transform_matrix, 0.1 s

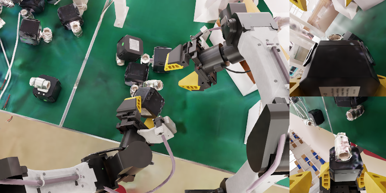R 308 -91 194, -8 77 -63, -34 -62 -71, 60. L 235 -13 142, 93 -29 -23, -36 -56 -75, 66. Camera -11 4 864, 36 -2 -93, -1 -100 2
right matrix: 0.936 -0.342 -0.080 0.308 -0.159 -0.617 0.771 -0.091 -0.313 -0.709 -0.632 0.194; gripper: 0.060
left matrix: -0.087 -0.359 0.929 0.235 -0.778 -0.559 -0.289 -0.013 0.623 -0.748 -0.231 0.142; gripper: 0.066

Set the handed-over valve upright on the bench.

right matrix: 0.939 -0.336 -0.077 0.307 -0.158 -0.618 0.770 -0.091 -0.306 -0.711 -0.633 0.195; gripper: 0.059
left matrix: -0.076 -0.324 0.943 0.233 -0.750 -0.604 -0.268 -0.011 0.657 -0.728 -0.197 0.151; gripper: 0.050
